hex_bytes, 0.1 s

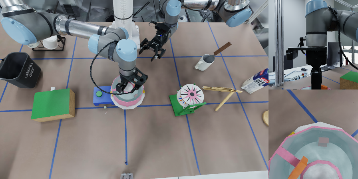R -11 675 328, 0 100 -1, -62 -1 -78, 87. L 89 573 465, -58 0 -81, -81 0 58, 76. Camera 823, 4 91 42, 100 -4 0

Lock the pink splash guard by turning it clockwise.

8058057FE80A7F583D00680080080080080080020B
